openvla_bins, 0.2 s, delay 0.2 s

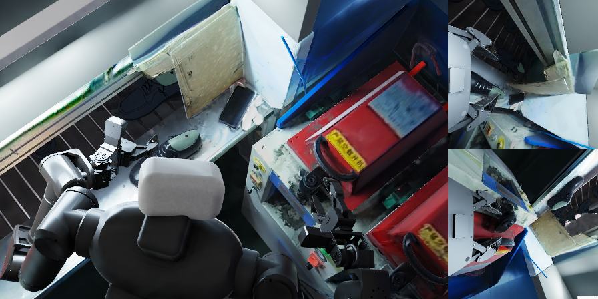R 271 108 1324, -19 -63 75, 32 -76 -56, 67. L -246 -62 1408, 31 -48 82, 92 37 -13, 92. Camera 1530, 0 -37 -93

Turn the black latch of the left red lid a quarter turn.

122 127 128 128 128 128 183 128 128 128 128 128 128 255
